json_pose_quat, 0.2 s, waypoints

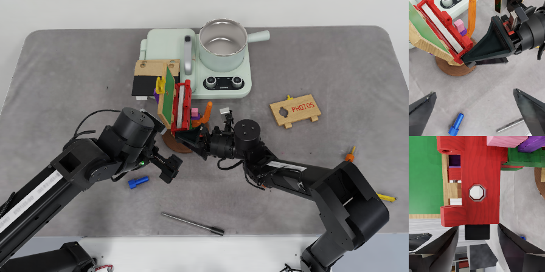R 314 41 145, 28 94 -18, -2 -18 -98, 46. L 256 85 223, 45 -36 -82, -63 -78 0, 91. Camera -12 -12 873, 42 -1 -91, -1 -100 0
{"right": {"position": [0.314, 0.041, 0.145], "rotation": [0.632, -0.762, 0.098, -0.103], "gripper": 0.046}, "left": {"position": [0.256, 0.085, 0.223], "rotation": [0.099, 0.900, -0.316, 0.283], "gripper": 0.091}}

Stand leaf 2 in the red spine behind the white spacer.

{"right": {"position": [0.302, 0.045, 0.146], "rotation": [0.637, -0.762, 0.080, -0.084], "gripper": 0.048}}
